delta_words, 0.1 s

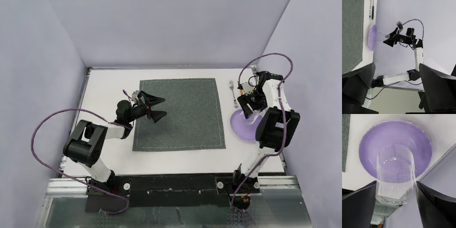R 420 836 502, -2 100 9, 90 -2 45, 68. L -38 765 492, 85 5 52, -6 -98 19, 92. Camera 957, 0 86 51, 100 0 0

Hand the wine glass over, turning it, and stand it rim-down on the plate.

R right 6 down 25 near 19 tipnear 6 tipright 1 close 10
